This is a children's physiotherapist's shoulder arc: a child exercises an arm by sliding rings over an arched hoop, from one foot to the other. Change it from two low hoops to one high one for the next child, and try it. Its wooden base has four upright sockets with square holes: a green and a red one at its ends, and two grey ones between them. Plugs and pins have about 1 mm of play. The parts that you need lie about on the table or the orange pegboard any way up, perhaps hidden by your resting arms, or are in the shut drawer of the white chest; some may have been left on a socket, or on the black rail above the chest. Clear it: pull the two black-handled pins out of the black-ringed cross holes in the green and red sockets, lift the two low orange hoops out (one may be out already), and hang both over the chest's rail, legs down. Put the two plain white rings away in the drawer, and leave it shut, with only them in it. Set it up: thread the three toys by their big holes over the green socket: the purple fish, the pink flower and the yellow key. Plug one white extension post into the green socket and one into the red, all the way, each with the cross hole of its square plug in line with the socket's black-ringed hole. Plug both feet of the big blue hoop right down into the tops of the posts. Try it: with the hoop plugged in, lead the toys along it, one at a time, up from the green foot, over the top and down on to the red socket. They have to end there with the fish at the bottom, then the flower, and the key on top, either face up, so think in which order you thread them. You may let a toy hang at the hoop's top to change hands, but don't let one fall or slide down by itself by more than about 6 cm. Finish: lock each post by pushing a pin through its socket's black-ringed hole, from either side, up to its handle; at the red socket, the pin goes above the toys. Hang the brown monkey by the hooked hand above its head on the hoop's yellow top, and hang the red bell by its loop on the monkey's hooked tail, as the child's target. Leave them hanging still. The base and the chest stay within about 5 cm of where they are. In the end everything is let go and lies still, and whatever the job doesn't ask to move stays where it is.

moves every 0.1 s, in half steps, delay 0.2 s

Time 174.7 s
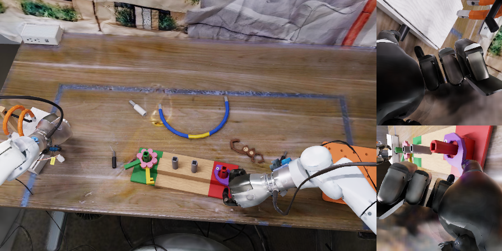C558 R533756359471579555587499548026e614678277 L395757395454587520539500592033e370684274

R496510504e499494510
R496514504e499494512
R500514504
R502512502
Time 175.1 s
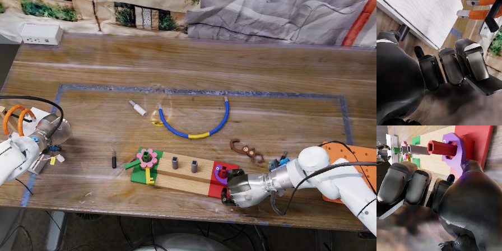C558 R532758360470578555587499549026e613679278 L395757395454587520539500592033e370684274

R500508502
R498504500
hold
hold
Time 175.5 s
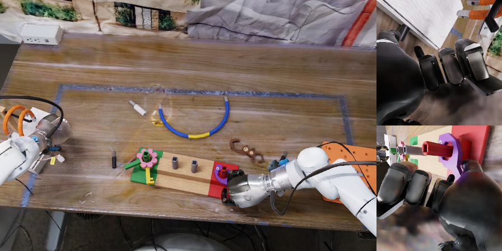C558 R533760360471579555587499548026e613679279 L395757395454587520539500592033e370684274

hold
R500500500500500500490
R500500500500500500490
hold
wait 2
